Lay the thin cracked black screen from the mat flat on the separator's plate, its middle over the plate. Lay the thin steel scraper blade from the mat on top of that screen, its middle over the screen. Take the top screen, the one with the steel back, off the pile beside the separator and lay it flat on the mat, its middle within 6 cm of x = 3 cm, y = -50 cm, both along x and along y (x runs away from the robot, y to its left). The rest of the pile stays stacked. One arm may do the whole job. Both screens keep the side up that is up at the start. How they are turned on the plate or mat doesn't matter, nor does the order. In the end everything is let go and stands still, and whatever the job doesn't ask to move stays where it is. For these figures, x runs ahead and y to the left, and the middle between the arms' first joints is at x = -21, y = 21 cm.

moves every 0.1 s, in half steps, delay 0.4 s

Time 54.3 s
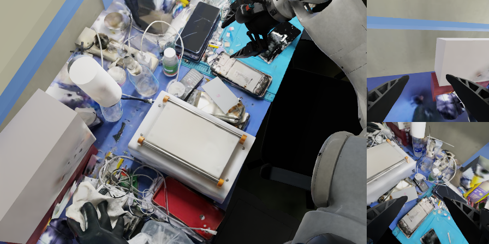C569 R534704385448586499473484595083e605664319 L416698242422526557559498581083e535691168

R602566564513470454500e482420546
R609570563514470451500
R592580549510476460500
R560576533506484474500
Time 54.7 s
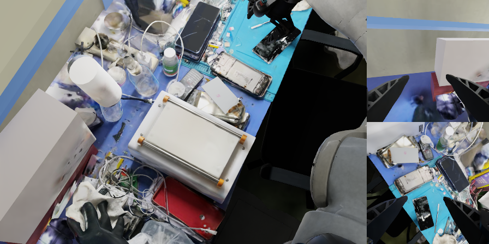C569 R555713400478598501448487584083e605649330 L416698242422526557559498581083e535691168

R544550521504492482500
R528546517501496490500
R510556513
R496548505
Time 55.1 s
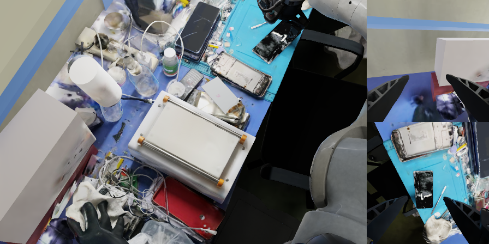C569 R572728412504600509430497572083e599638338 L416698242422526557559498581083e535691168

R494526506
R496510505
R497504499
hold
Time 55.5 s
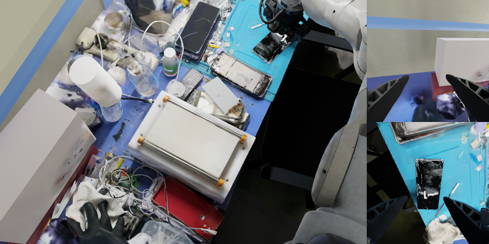C569 R578739414511599510428501569083e594643339 L416698242422526557559498581083e535691168

hold
hold
hold
Re497472511
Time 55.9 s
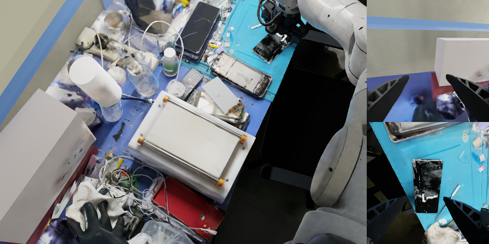C569 R577741415510599510428501570083e592646339 L416698242422526557559498581083e535691168

Re488450520
R511498503e482450521
R507500501e480460518
R495486516506504506500e480454518
R490474526508506509500e482452517
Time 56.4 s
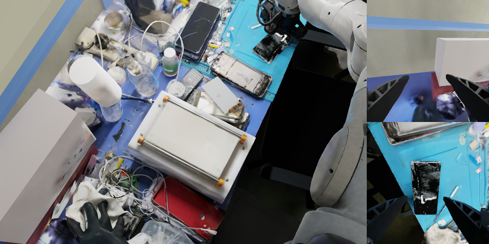C569 R576741415509599510428500570083e591643340 L416698242422526557559498581083e535691168

R494474526508508509500e489458513
R499474526508508509500e493464508
R501474527508510509500
R503474526508510509500
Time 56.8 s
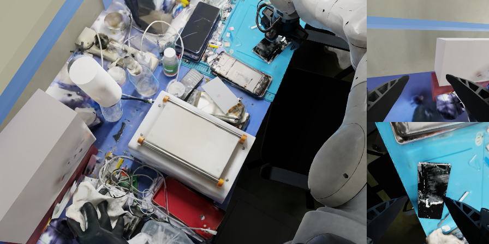C569 R578744412514599507426505567083e588639343 L416698242422526557559498581083e535691168

R501478522508510509500
R500478521508508509500
R498478522508508509500
R501478522508510509500
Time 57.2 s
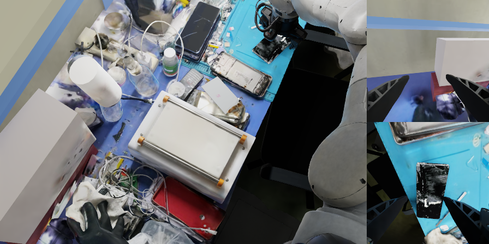C569 R577744412514599507426505567083e586637344 L416698242422526557559498581083e535691168

R502488512504508507500
R503494505
R500496504
hold
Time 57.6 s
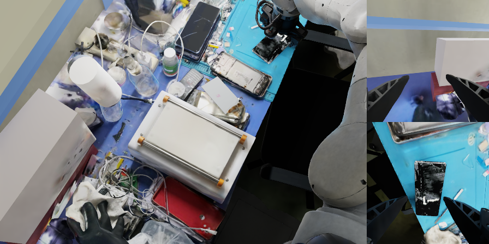C569 R577742414512599509427502568083e587636344 L416698242422526557559498581083e535691168

hold
hold
hold
R500504500
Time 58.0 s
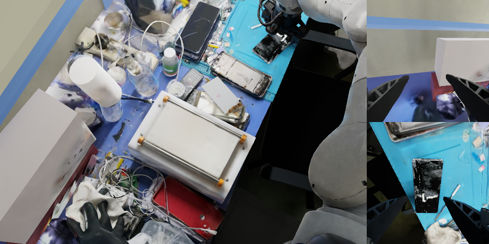C569 R577741415510599510428500570083e587635344 L416698242422526557559498581083e535691168

R500506500502500499500
R499510498
R498512497
R501512497
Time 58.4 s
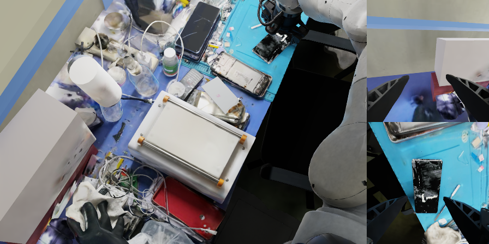C569 R577741415509599510428500570083e587635344 L416698242422526557559498581083e535691168

R502510499501498497500
R502512499
R501512497
R501512497
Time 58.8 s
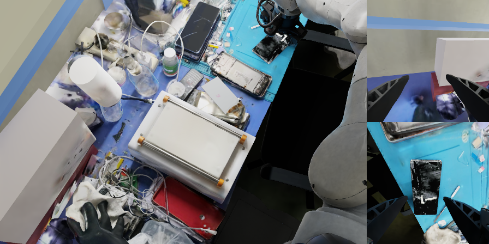C569 R576742415509599511428499570083e587636344 L416698242422526557559498581083e535691168

R502510499501500497500
R501512497
R502510499
R502512499501500497500
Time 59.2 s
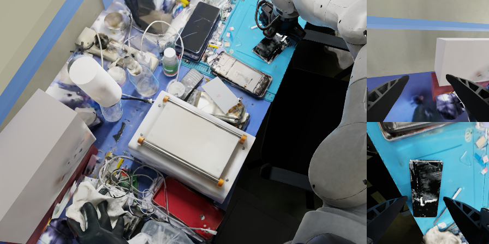C569 R576744415510599511428499569083e586637344 L416698242422526557559498581083e535691168

R502512499
R501512497
R502510499502500499500
R502510499
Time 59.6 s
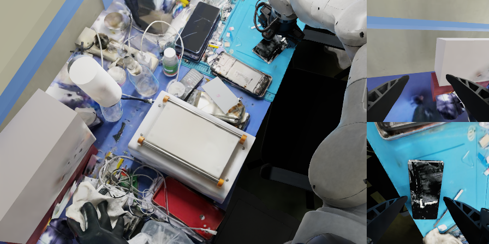C569 R576746415511599512428500569083e585638344 L416698242422526557559498581083e535691168

R503512496
R503512496
R503512498
R502510499
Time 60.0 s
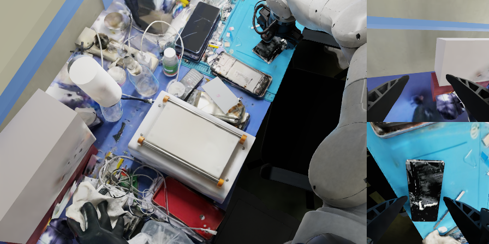C569 R575748415511599513428499569083e584639344 L416698242422526557559498581083e535691168

R503510498
R504510500
R503510498
R502510499
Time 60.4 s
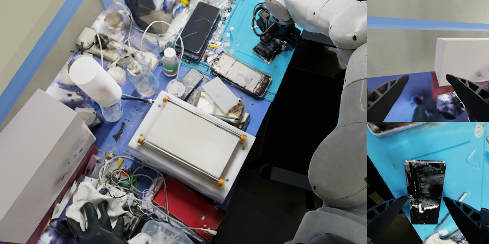C569 R575750415511599513428499569083e584641344 L416698242422526557559498581083e535691168

R500500500
R500500500
hold
hold
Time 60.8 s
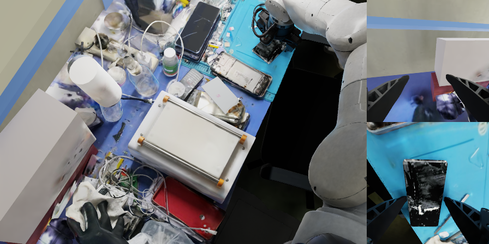C569 R576751415511599513428499569083e583642344 L416698242422526557559498581083e535691168

hold
hold
hold
hold
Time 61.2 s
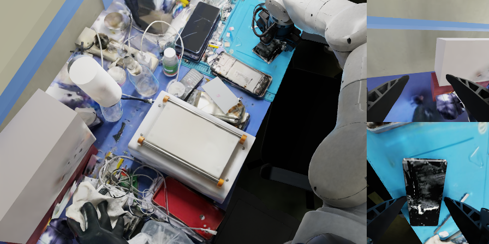C569 R576751415511599513428499569083e582642344 L416698242422526557559498581083e535691168

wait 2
R500502500500500500460
R500502500500500500460
R497500499501500502460
R497500499501500502460
R500502500500500500460
hold
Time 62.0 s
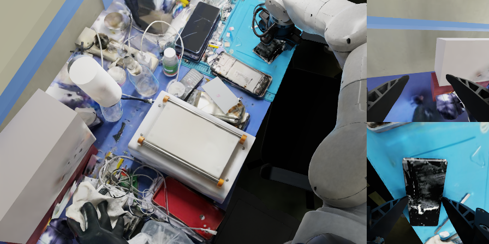C569 R576751415512598513428500569072e582642344 L416698242422526557559498581083e535691168

hold
hold
hold
R499480498
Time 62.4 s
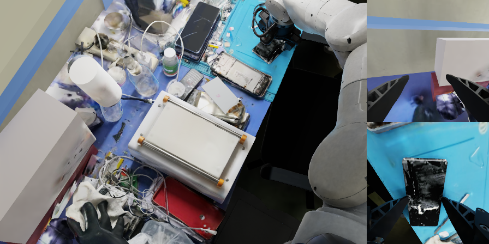C569 R576751415511599513428499569072e583642344 L416698242422526557559498581083e535691168

R499460498
R497422499
R490398494
R462394473502484503490
R438404450502466503490
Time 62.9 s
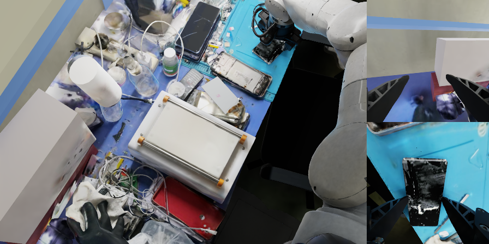C569 R576749415512599512427500569072e584640344 L416698242422526557559498581083e535691168

R416430428498452501490
R409448420498446501490
R403460412499442503490
R408460414501442502490
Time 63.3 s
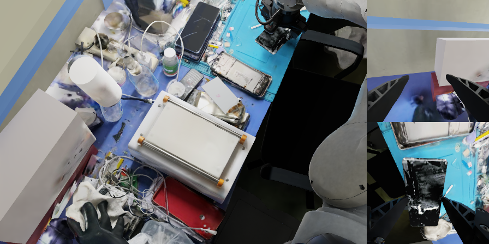C569 R572730411511598514423500564072e593625342 L416698242422526557559498581083e535691168

R408464409499442503490
R410466408498442501490
R415472405500442500490
R418476402501442502490
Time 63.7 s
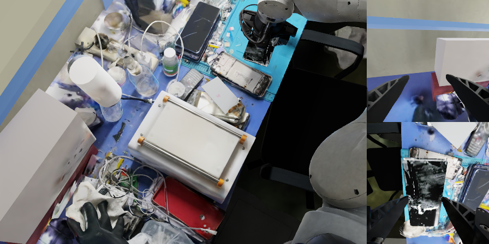C569 R555720396505598517405500530072e600615339 L416698242422526557559498581083e535691168

R424482396500442500490
R425486395500442500490
R430494390499442503490
R433498389499442503490
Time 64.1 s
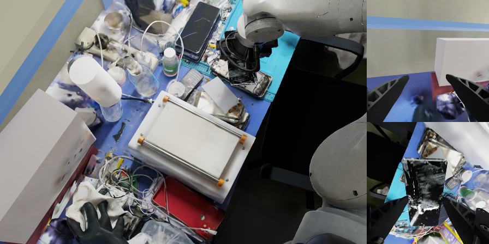C569 R538715377498598517401500489072e601612337 L416698242422526557559498581083e535691168

R437502384498442501490
R439506383500442500490
R447508392500448500490
R451508399498450501490
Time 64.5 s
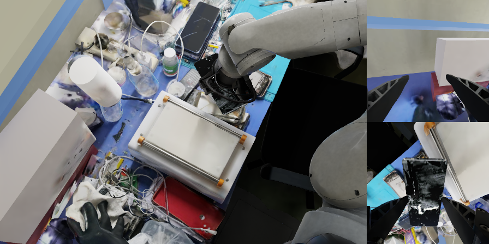C569 R524713356491598515414500450072e600615339 L416698242422526557559498581083e535691168

R461516423500466500490
R470524439500478500490
R486526467500490500490
R498524488
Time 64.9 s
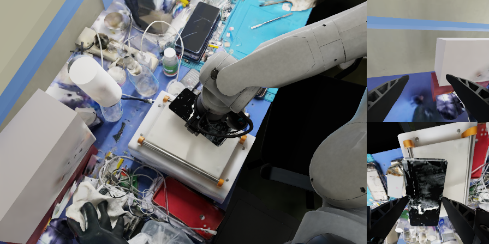C569 R512715334486598510440500420072e594623342 L416698242422526557559498581083e535691168

R502514499
R502506499
hold
hold
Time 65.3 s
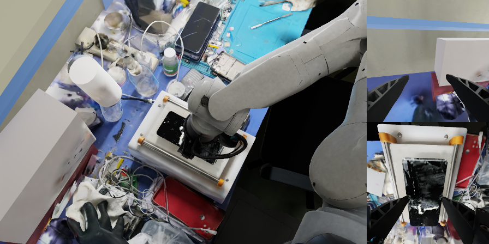C569 R506719324484598508452500412072e588631344 L416698242422526557559498581083e535691168

R503504501
R503508501
R503510501497502499490
R503508501
R503508501
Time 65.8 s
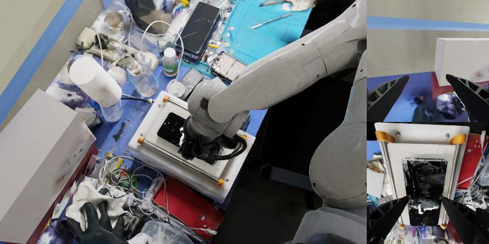C569 R507720324484598509452500413072e587632344 L416698242422526557559498581083e535691168

R502508499
R500508500
R500508500
R501508502
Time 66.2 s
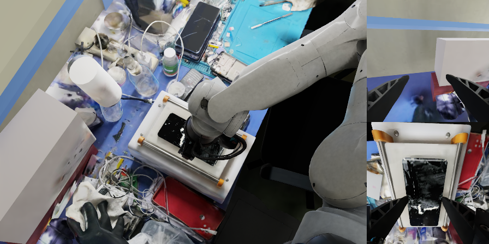C569 R507722324485599508451499413072e587633344 L416698242422526557559498581083e535691168

R500508500
R500508500
R500500500
R500500500
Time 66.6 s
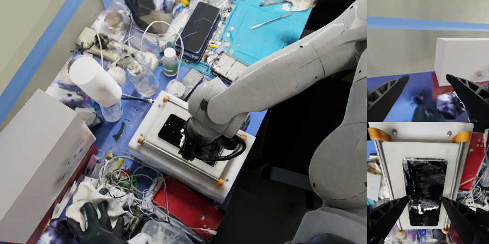C569 R507723324485599508451499413072e587633344 L416698242422526557559498581083e535691168

R500498500
R500496500
hold
hold
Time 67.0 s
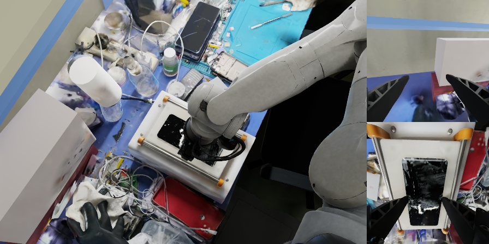C569 R506724324484598508451499413072e587634344 L416698242422526557559498581083e535691168

hold
R501498502501498502514
R501496502501498502511
R502478499500500500510
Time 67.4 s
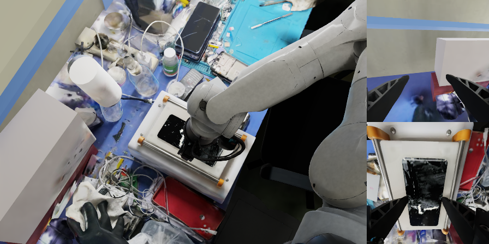C569 R507723324485599507451499413072e587634344 L416698242422526557559498581083e535691168

R502462499
R507450533504512503500
R519448563506522503500
R531466597510538506500
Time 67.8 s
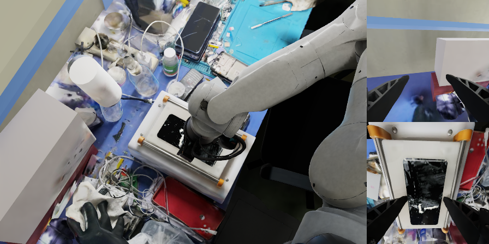C569 R507723324485599507451499413081e588632344 L416698242422526557559498581083e535691168

R537484612509548509500
R545496621510554506500
R547500620509554504500
R548502618509554504500
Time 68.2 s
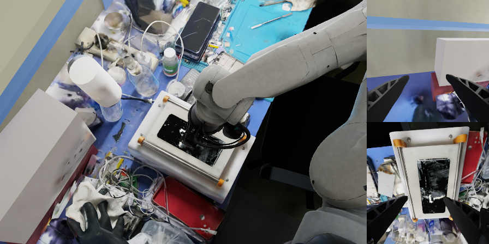C569 R510714332485598511441500419082e592625343 L416698242422526557559498581083e535691168

R551502620510554506500
R555504618510552506500
R559506618509552504500
R562510614509554504500
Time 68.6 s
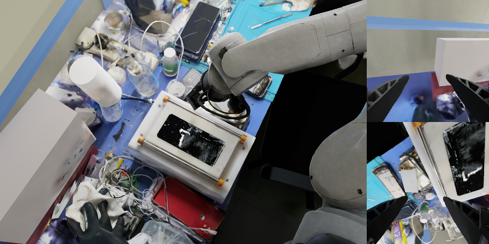C569 R518712355487596523415501447082e598617340 L416698242422526557559498581083e535691168

R564512613510554506500
R566516610510552506500
R570518610512554505500
R575522605512554505500
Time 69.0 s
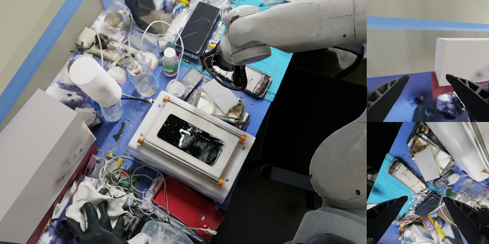C569 R529714378494595532402500482082e599615339 L416698242422526557559498581083e535691168

R577524601510552506500
R582526601509552504500
R582526601511554503500
R582530598512554505500
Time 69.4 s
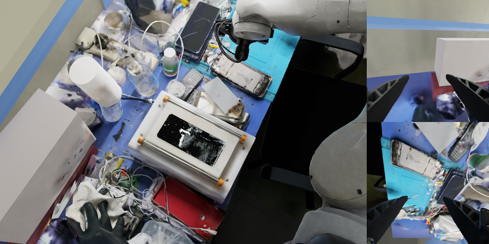C569 R542717400504592539402496521082e598618340 L416698242422526557559498581083e535691168

R582532598512554505500
R566554577508538502500
R545574555505522502500
R525576528502510499500
